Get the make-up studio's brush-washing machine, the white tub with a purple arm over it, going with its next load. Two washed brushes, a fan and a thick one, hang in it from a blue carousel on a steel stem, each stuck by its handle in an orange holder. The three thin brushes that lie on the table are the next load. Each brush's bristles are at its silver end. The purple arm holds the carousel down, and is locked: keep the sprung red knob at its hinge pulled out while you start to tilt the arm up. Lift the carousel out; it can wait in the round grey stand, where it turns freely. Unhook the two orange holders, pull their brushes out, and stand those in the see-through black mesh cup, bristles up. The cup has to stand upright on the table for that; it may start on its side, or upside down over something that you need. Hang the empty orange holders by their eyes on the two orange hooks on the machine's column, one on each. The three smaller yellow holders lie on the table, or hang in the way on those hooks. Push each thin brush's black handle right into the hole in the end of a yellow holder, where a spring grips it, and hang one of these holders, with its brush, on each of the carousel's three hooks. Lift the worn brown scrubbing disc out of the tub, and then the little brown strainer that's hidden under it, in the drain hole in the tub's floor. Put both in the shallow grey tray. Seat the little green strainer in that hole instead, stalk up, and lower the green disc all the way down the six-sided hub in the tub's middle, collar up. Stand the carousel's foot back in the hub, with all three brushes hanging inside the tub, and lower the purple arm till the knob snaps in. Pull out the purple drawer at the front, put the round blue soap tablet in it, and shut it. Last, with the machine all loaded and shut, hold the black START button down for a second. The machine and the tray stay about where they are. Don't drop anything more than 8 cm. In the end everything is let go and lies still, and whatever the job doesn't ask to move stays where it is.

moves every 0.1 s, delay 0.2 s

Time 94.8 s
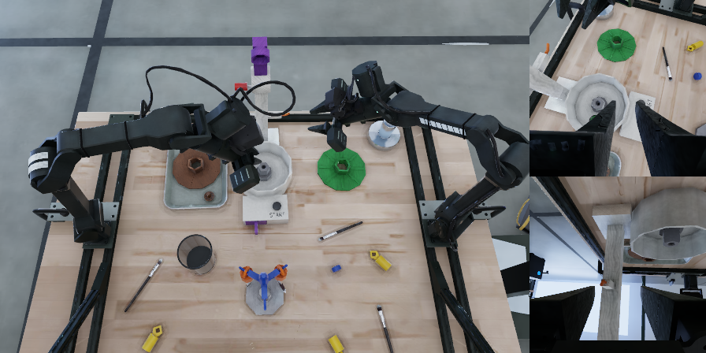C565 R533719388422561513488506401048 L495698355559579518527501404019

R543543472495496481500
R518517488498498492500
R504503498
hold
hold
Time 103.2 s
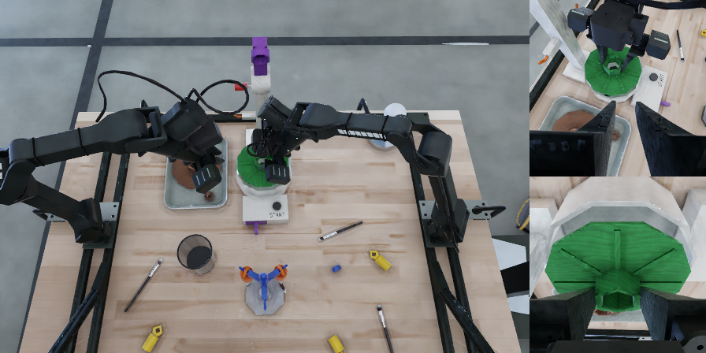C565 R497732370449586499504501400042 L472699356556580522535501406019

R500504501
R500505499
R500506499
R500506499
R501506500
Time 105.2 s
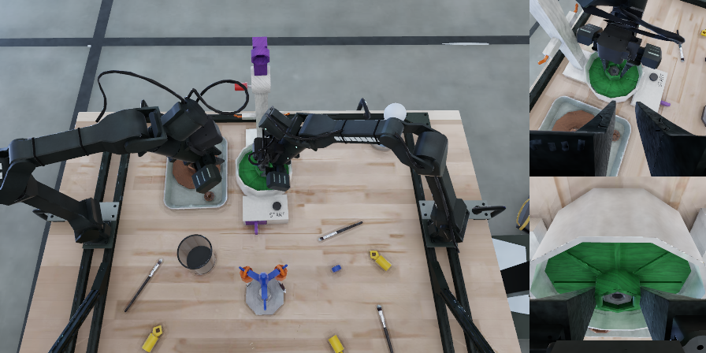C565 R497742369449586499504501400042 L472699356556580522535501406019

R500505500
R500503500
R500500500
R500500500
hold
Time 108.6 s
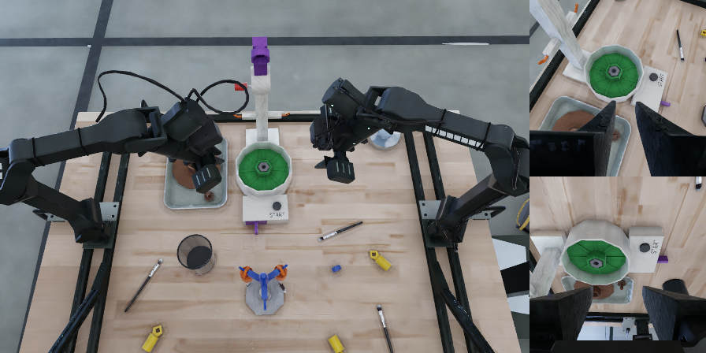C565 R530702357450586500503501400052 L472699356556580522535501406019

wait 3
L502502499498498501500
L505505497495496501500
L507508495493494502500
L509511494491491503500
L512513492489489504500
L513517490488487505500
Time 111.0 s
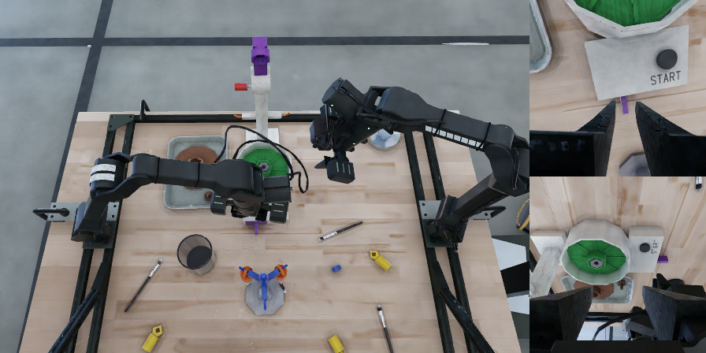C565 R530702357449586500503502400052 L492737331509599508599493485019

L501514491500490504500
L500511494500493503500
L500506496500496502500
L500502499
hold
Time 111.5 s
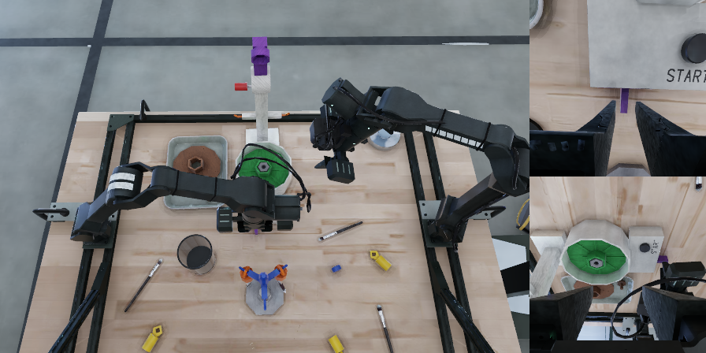C565 R530702357449586500503502400052 L492745327500600509600500503019

hold
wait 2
L500503500500500500507
L500505500500500500507
L499506500500500500505
L500506500
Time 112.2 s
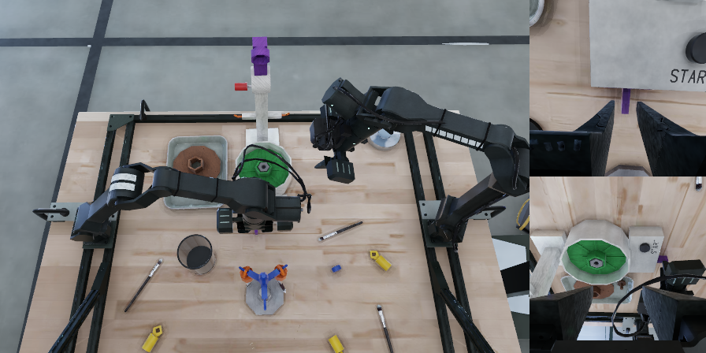C565 R530702357449586500503502400052 L492745327499600509600500504023

L500506500
L500504500
L500505500
L500505500
L500506500
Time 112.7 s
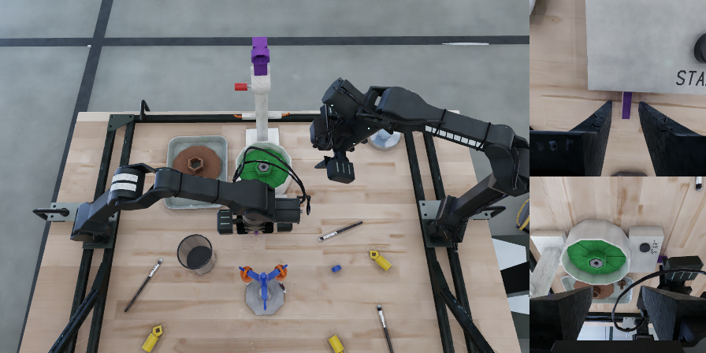C565 R530702357449586500503502400052 L492748327500600509600500504026

L499505500
L499505500
L500506500
L500504500
L500502500
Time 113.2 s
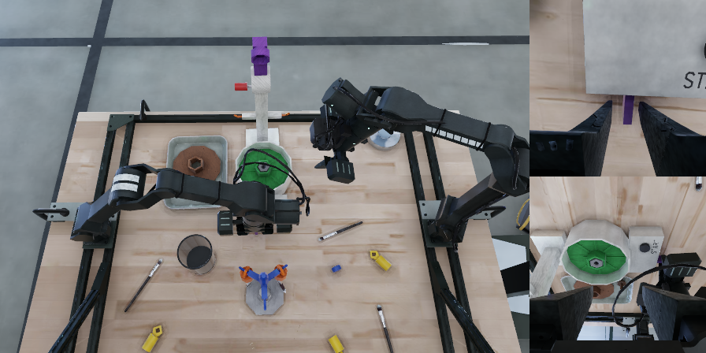C565 R530702357449586500503502400052 L492750327500600509600500504026

hold
hold
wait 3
L499501500500500500474
L499501500500500500474
L500500500500500500486
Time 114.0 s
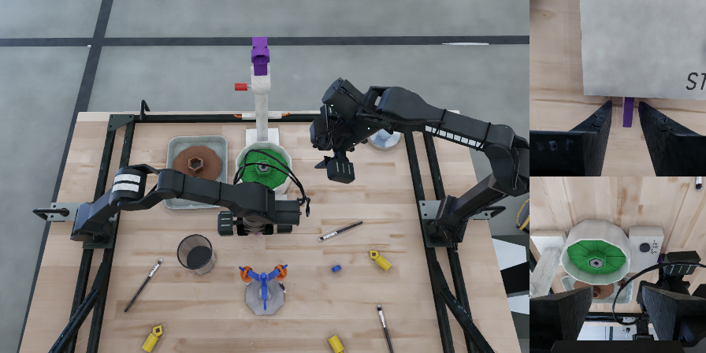C565 R530702357449586500503502400052 L492751327499600509600500504020

L500499500500500500494
L500499500500500500493
L501500500500500500493
L501500495
L502499491
L501500488
L501499489
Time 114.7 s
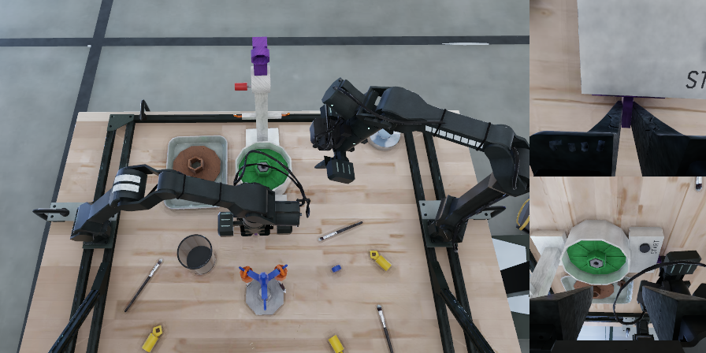C565 R530702357449586500503502400052 L492751326499600509600500504008

L501500491
L501500492
L501499494
L500499494
L501499495
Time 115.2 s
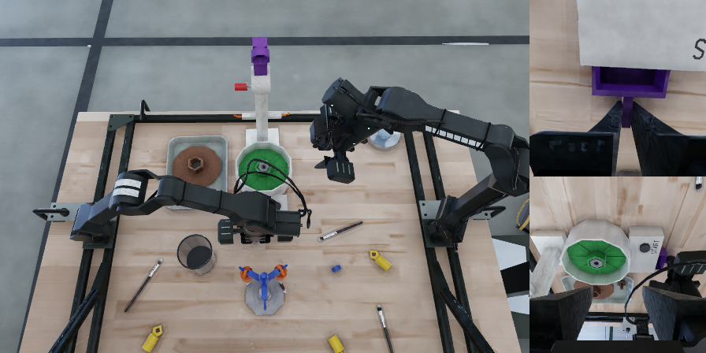C565 R530702357449586500503502400052 L493751321499600509600500504008

L501499495
L501499495
L501500495
L500500495
L500499494
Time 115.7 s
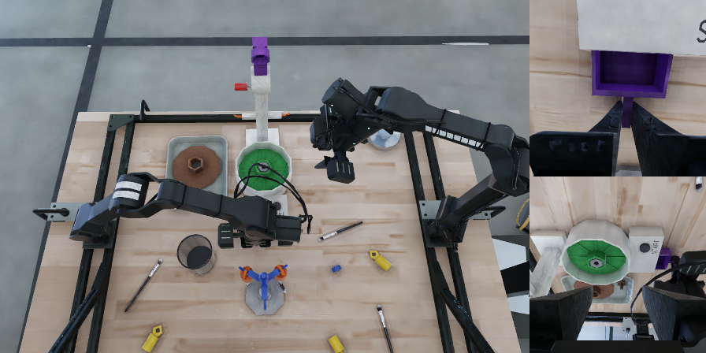C565 R530702357449586500503502400052 L493751318499600509600500504008

L500499494
L501499495
L501500495
L501500495
L501499494
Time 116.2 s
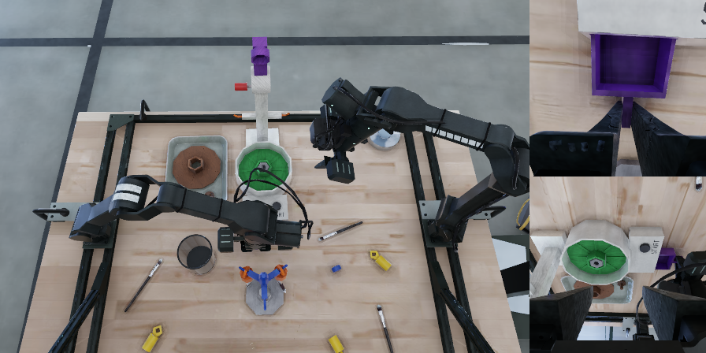C565 R530702357449586500503502400052 L493751316499600509600500504008

L501499496
hold
hold
hold
hold
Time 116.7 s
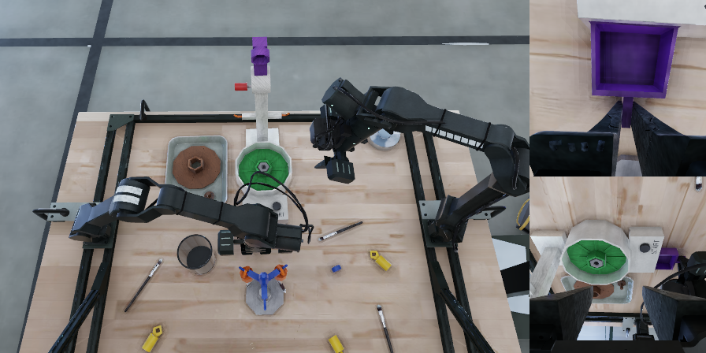C565 R530702357449586500503502400052 L493751314499600509600500504008

hold
L500500500500500500519
L500500500500500500519
L500500500500500500516
hold
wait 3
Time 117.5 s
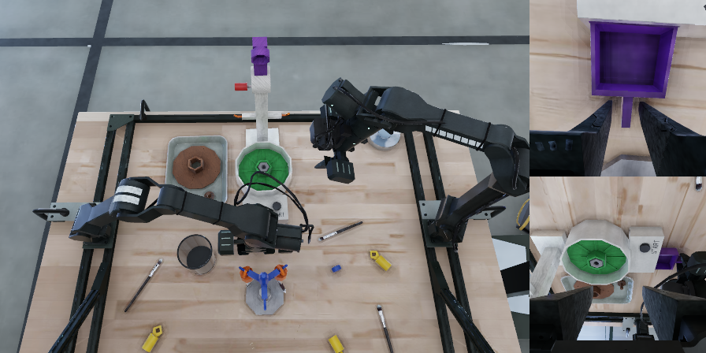C565 R530702357449586500503502400052 L493751314499600509600500504026

L499490500
L499480500
L499469500
L500464499
L500467499
L499473499
L499485499
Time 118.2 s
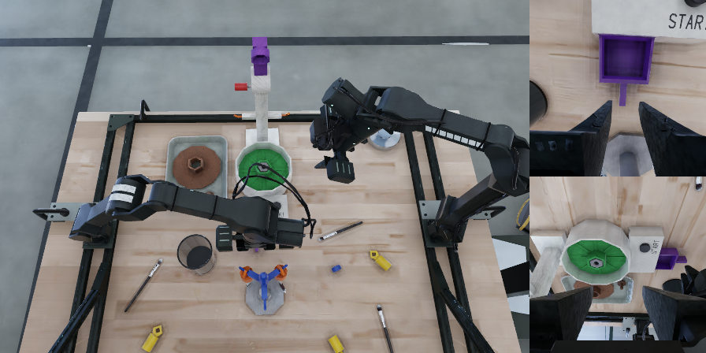C565 R530702357449586500503502400052 L493739314499600509600500504026

L499495500
hold
hold
hold
hold
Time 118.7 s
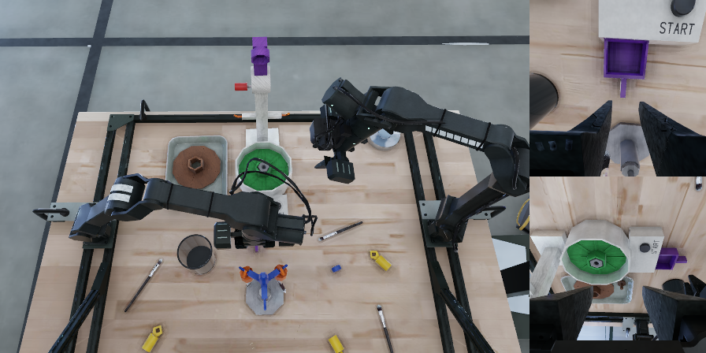C565 R530702357449586500503502400052 L493734314499600510600500504026

L500496499501503498500
L498487500504511494500
L496474501509520489500
L492464503514527485500
L488460504518530483500
L485460505520529483500
L483464505519525485500
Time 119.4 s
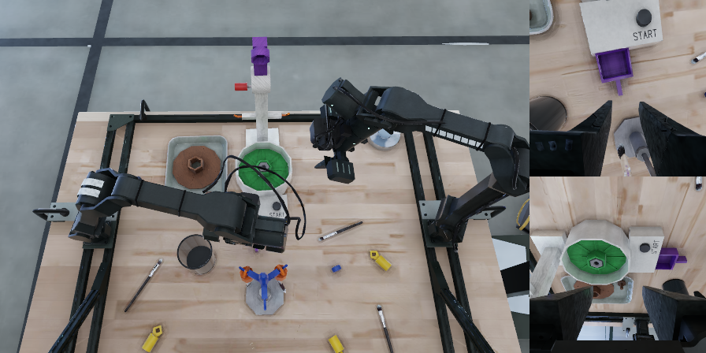C565 R530702357449586500503502400052 L490723315520596520596486474026

L485471505516519488500
L489483504511511493500
L495494502505504497500
hold
hold
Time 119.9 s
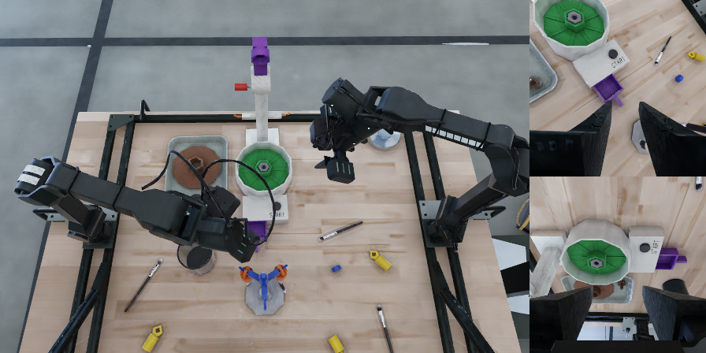C565 R530702357449586500503502400052 L484708317547582532577480439026

hold
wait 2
L500501497501503500500
L499501488503510499500
L497502476507519497500
L495503467511526495500
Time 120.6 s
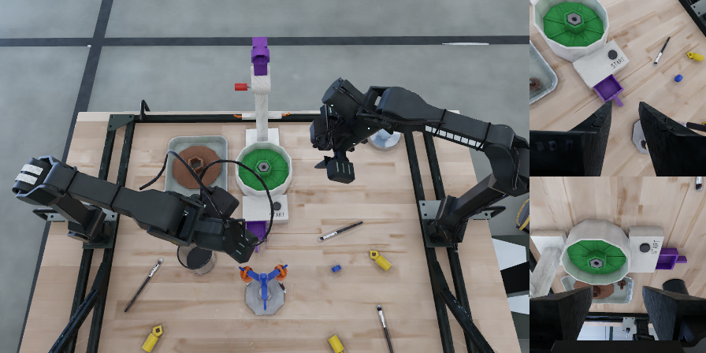C565 R530702357449586500503502400052 L483709316548582532575480437026

L492504463513530494500
L489504461514531493500
L487503463514530492500
L486503468513526492500
L487502476511520494500
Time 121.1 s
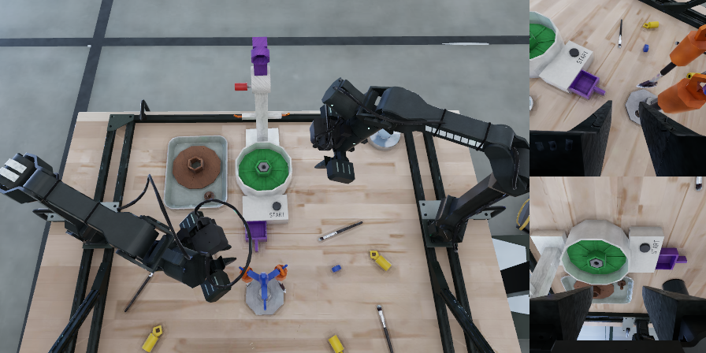C565 R530702357449586500503502400052 L479710299568571519536491407026

L491501485507512496500
L496500494503505498500
hold
hold
hold
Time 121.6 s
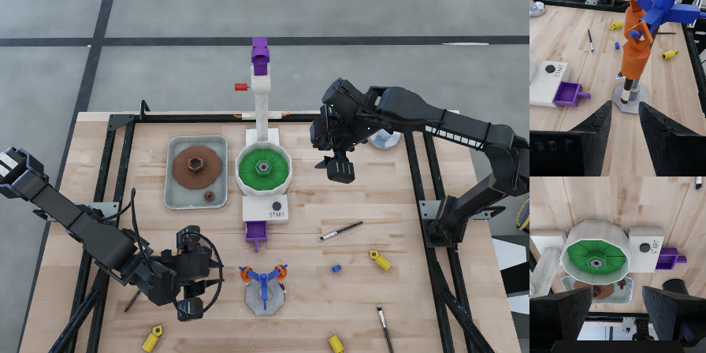C565 R530702357449586500503502400052 L475711290576564509511501401026

hold
R500501499500499500500
R499503496500496499500
R499509492500492497500
R498513488500487496500
R497517484500483496500
R497521481500480495500
R498524477500478495500
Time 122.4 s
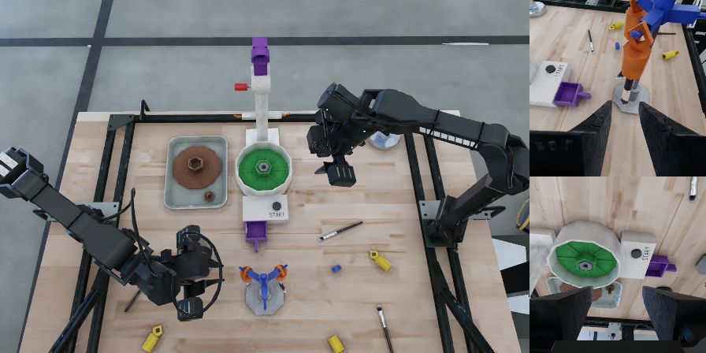C565 R529705354453588493516501401052 L475711291576564509511501401026

R500525474499475495500
R501527471499472495500
R502527469498470496500
R504527468497469497500
R506527467495469497500
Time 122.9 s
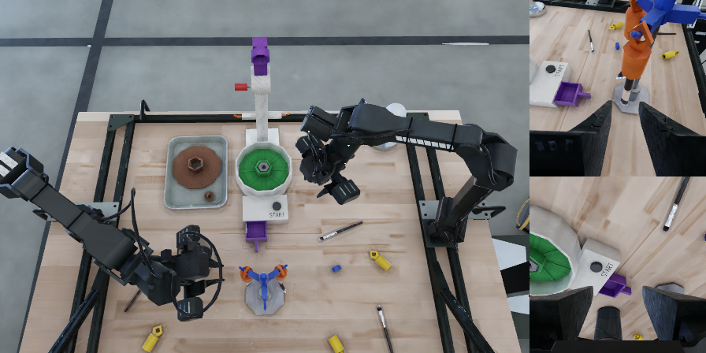C565 R529717342467591474556497417052 L475711291576564509511501401026

R508527466494469498500
R509526466493468499500
R511524466492468500500
R512522467491470501500
R514520468490472502500
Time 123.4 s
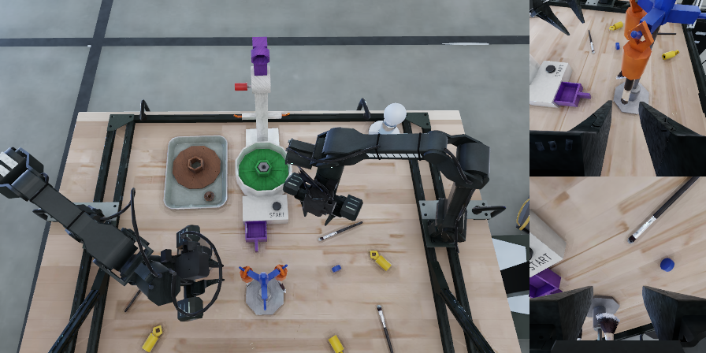C565 R532730326489587453591489459052 L475711291576564509511502401026

R515519470490474502500
R514517472489476503500
R514515474489477503500
R514513476489480503500
R513511479490483503500
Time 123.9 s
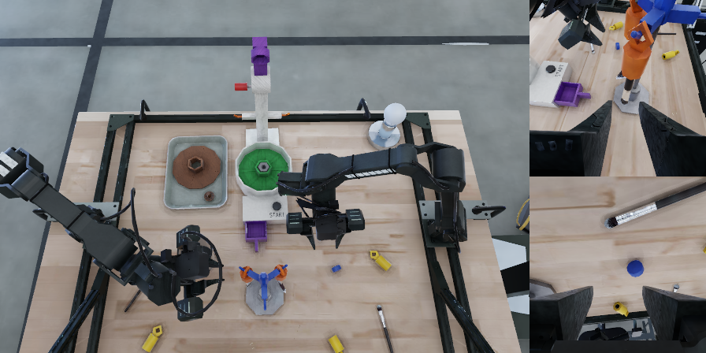C565 R538739311512577438599490506052 L475711291576564509511502401026

R512509482491485503500
R510507485492488502500
R509506488493490501500
R506504492495493501500
R504503495497496501500
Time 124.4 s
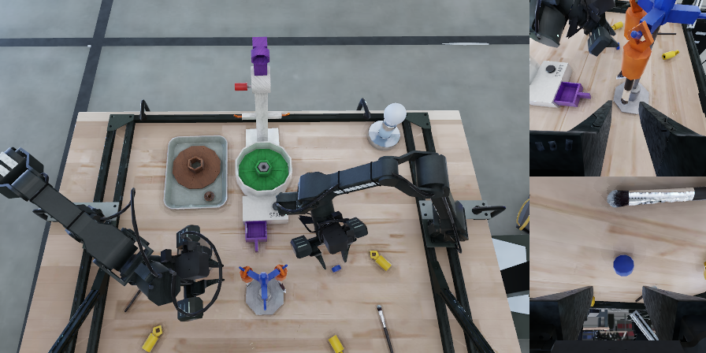C565 R544744302526567431594498534052 L475711291576564509511502401026

R501501498
hold
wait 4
R502506501501500499490
R503510502501500499490
R503511502500500499494
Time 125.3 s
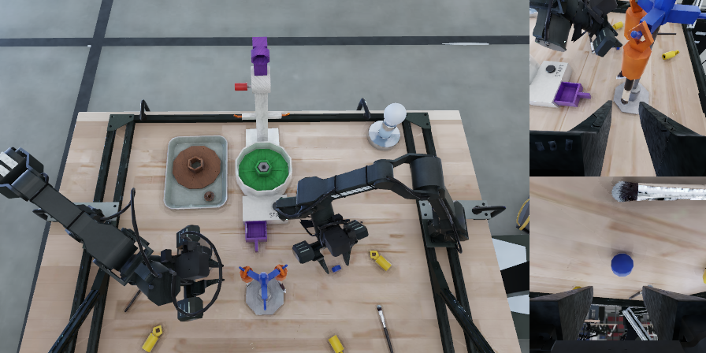C565 R545745300529565430592501538050 L475711291576564509511502401026

R502507502
R501506501
R500506500
R500506500
R500505500
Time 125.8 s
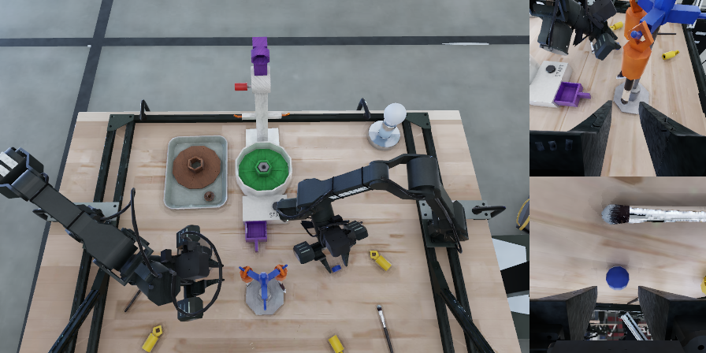C565 R546749301529565430592500538043 L475711291576564509511502401026

R501505500
R500506500
R500505500
R500503500
hold
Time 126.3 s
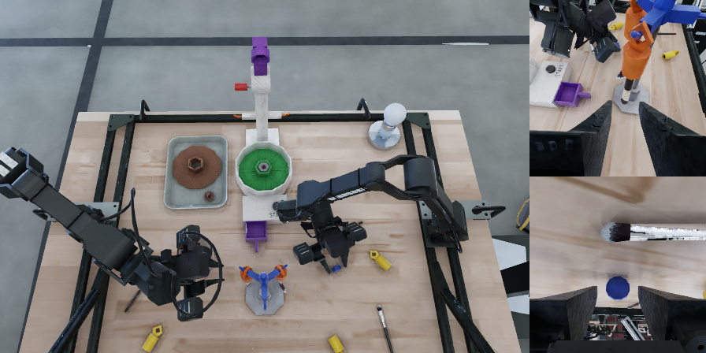C565 R546752301529565430592500538043 L475711291576564509511502401026

hold
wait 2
R501500500500500500460
R500500500501500501460
R500500500500500500471
R500500500500500500477
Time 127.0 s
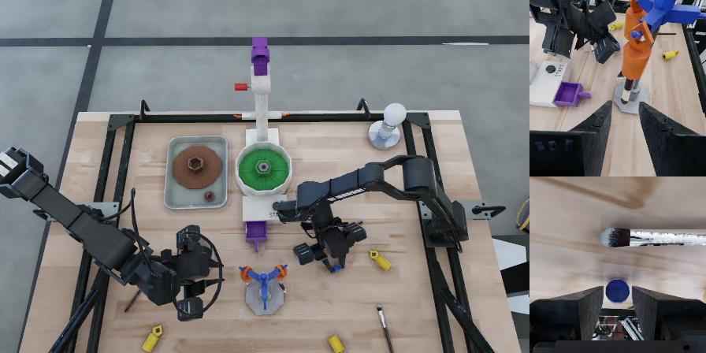C565 R546752301529565430592500538026 L475711291576564509511502401026

R500500500500500500477
R500500500500500500477
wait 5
L501500506500500501500
L501500520501501505500
L500498538502502509500
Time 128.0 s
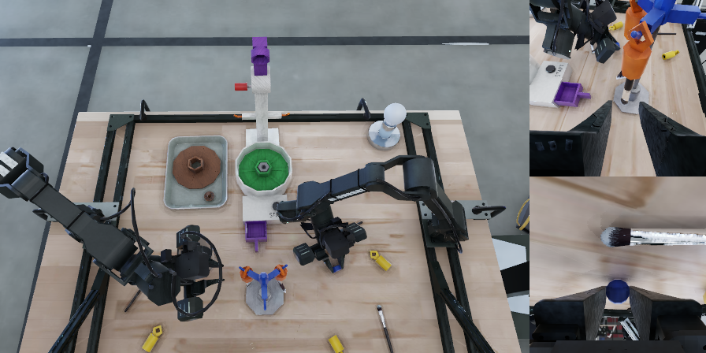C565 R546752300529565430592500538023 L475711291576564510511501401026

L496496551503503511500
L490495557501504511500
L484494555499505510500
L481492546497505508500
L482492534497504506500
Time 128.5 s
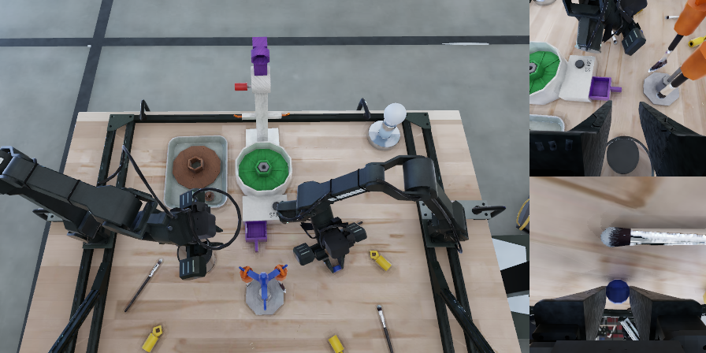C565 R546752300529565430592500538023 L473709313566575508507505400026

L488495520498502503500
L495497507
hold
hold
hold
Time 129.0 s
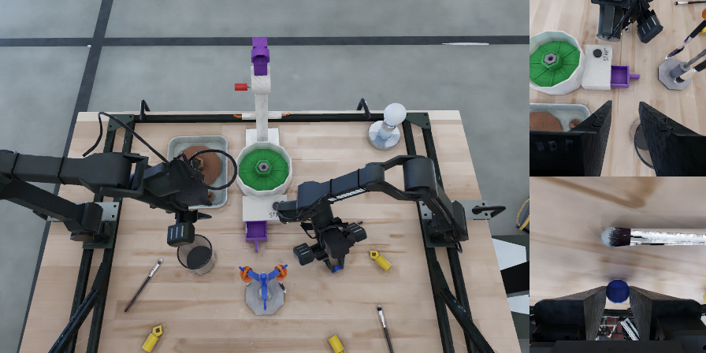C565 R546752300529565430592500538023 L467706325560580502502501400026

hold
R499487501501500501490
R497474502502499502490
R485467507506497507490
R474467512511496511490
R468471515514496514490
R468474515514496514490
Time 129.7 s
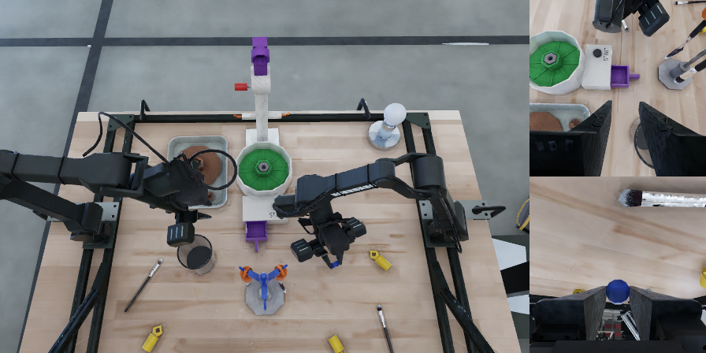C565 R542743302527571434591503541023 L467706325560580502502501400026

R468476515514497514490
R467476515514497515490
R468477517514499514490
R469478520515500513490
R472483524516502510490
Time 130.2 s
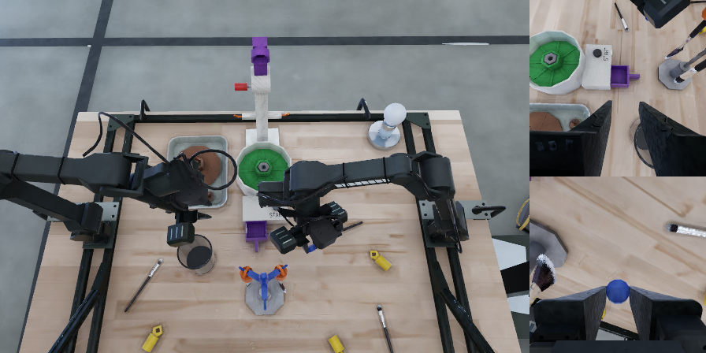C565 R526731310510589455586514549023 L467706325560580502502501400026

R474487526517503509490
R484493518511502505490
R487498522511503503490
R486502529514505502490
R488501524512504501490
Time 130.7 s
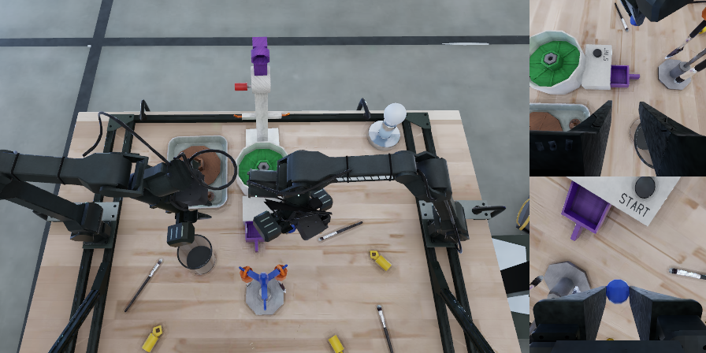C565 R514724320496597478585515551023 L467706325560580502502501400026

R487505518513503501490
R484510518516503502490
R480515514519502504490
R476517507519500506490
R478518499517498505490
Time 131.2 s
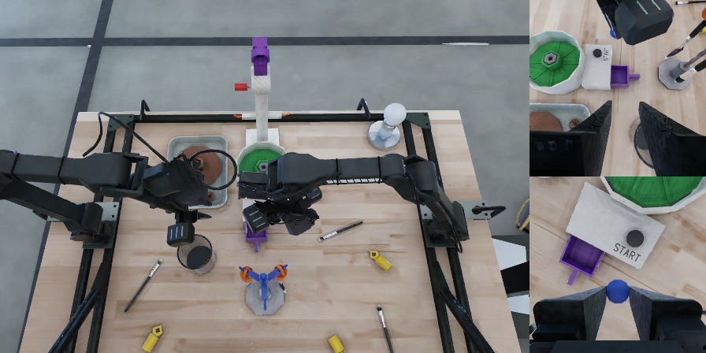C565 R507727331492600504587505549023 L467706325560580502502501400026

R481516495514498505490
R485512496511499505490
R490507497507499503490
R492506499505499502490
R492506498505500503490
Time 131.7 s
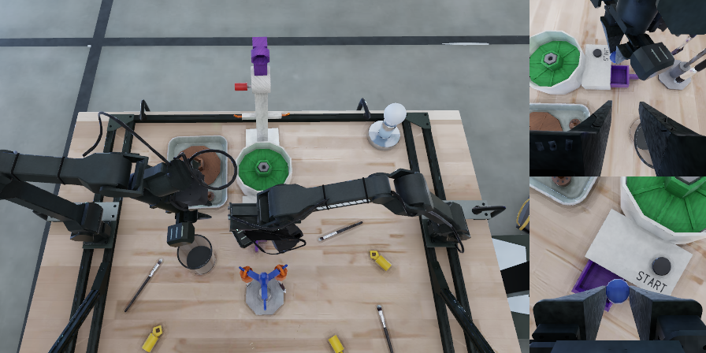C565 R498735330483595527585500552023 L467706325560580502502501400026

R493506497505500503490
R494505498504500502490
R496503498503500502490
R496504500
R497504499502500501490
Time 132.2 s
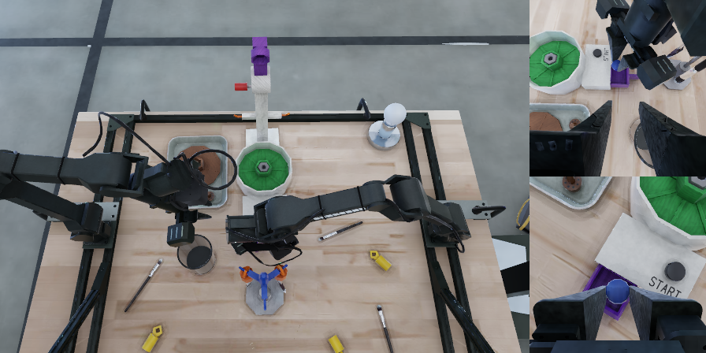C565 R494738329480592535585499553023 L467706325560580502502501400026

R496502499503500501490
R496503499503500502490
R498502499
hold
hold
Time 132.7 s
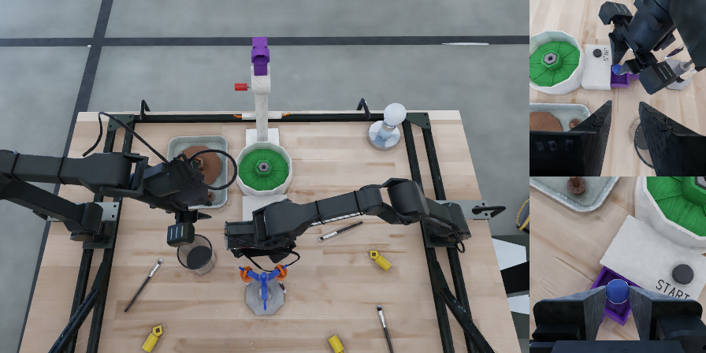C565 R493740328477590538584499554023 L467706325560580502502501400026

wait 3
R499507500
R499512499
R500514500
R500511500
R500509500
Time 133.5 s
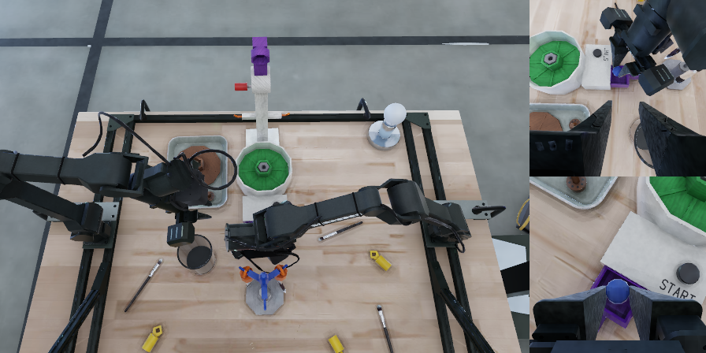C565 R493742328477589538585499553023 L467706325560580502502501400026

R500508500
R499507500
R500506500
R500506500
R500506500
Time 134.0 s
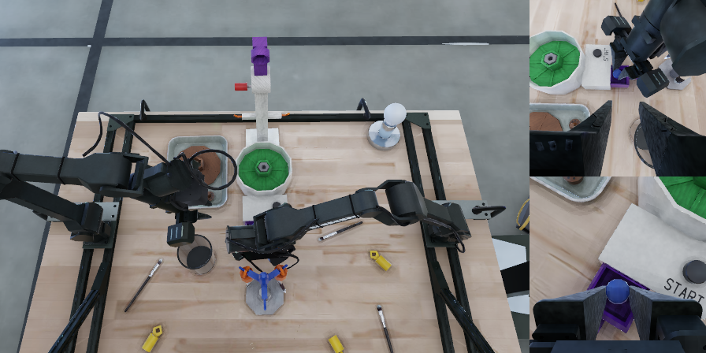C565 R493746328477589538585499553023 L467706325560580502502501400026

R500505500
R500503500
hold
hold
hold
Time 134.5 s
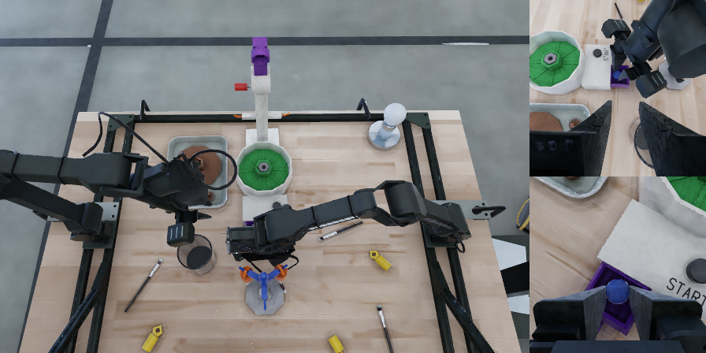C565 R493748328477589538585499553023 L467706325560580502502501400026

hold
hold
R500500500500500499514
R500500500500500499506
R500500499500499500505
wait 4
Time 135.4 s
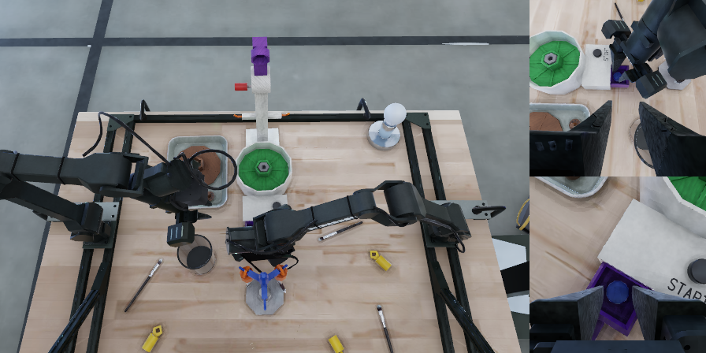C565 R492748328477589538584499554030 L467706325560580502502501400026

R502489499
R503478497
R502471497
R501471497
R500483498
R500494500
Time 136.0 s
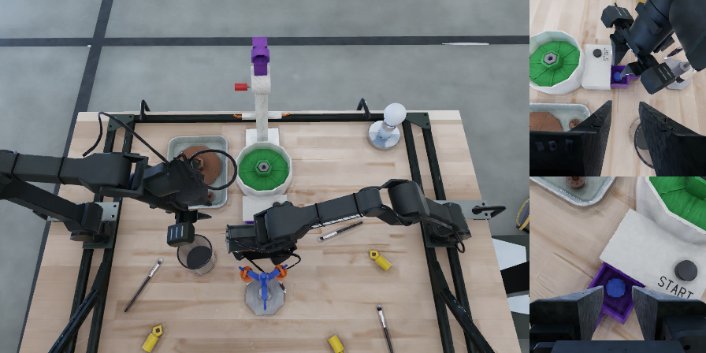C565 R493740327477590538584498554030 L467706325560580502502501400026

hold
hold
R503500500497506505500 L502504499497497502500
R505500500494511510500 L505508497495494504500
R507501501492514513500 L507509496493492505500
R507500500492514514500 L507509496493491505500
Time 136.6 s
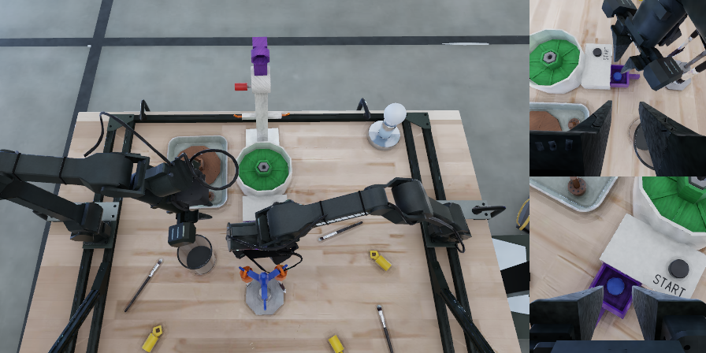C565 R494737327476589537587503550030 L467707325559581502505499400026

R508500501491514513500 L507509496493491505500
R507499501491514513500 L506509496494491506500
R508498500490514513500 L506509496494492506500
R510497500490513512500 L507509496494491505500
R511495500490513512500 L507509495494491505500
